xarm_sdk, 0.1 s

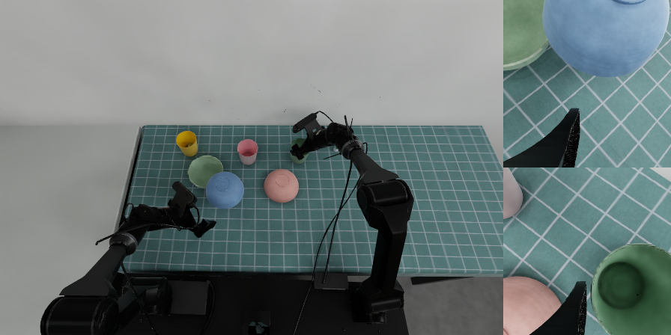R 508 -151 97, 38 31 -87, 63 -78 0, 99. L 225 190 122, 33 -53 -78, -66 -72 21, 100. Camera -36 16 947, 46 2 -89, 3 -100 -1
right.set_servo_cartesian([508.4, -150.6, 96.9, 179.8, -29.2, 39.2])
right.set_gripper_position(843)
left.set_servo_cartesian([224.7, 189.9, 121.7, 164.6, -36.2, -33.1])
left.set_gripper_position(848)

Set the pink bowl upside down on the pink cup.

right.set_servo_cartesian([484.0, -163.3, 113.1, 180.5, -28.4, 42.2])
right.set_gripper_position(850)
left.set_servo_cartesian([250.0, 178.3, 145.2, 169.7, -37.7, -39.8])
left.set_gripper_position(850)
